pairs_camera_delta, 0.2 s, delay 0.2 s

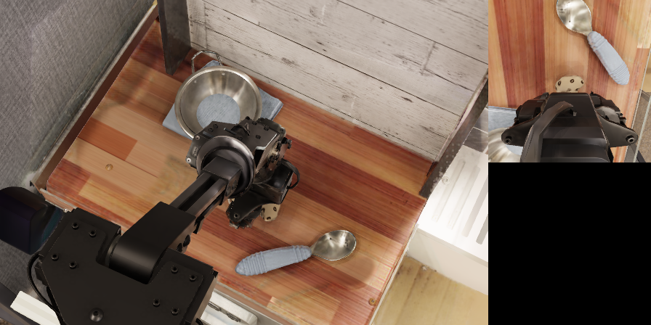R 12 35 880, 1 35 94, -44 84 -31, 48. Camera 864, 0 -37 -93

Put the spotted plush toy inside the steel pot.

position x=-1 y=+10 z=+17 rotation rx=-0.8 ry=-0.4 rz=+0.1 grip=-48
